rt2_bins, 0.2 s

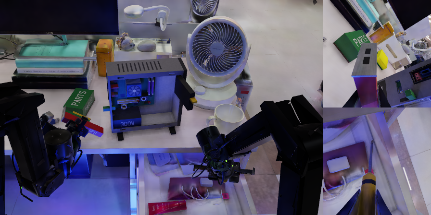R 343 -226 -36, 41 -29 -87, -18 -95 24, 18. L 375 236 94, 99 11 -12, 16 -56 81, 18. Camera -246 -40 699, 77 4 -64, 9 -99 5

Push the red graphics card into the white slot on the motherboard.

0 128 128 128 128 128 128 255 122 109 124 109 122 130 255
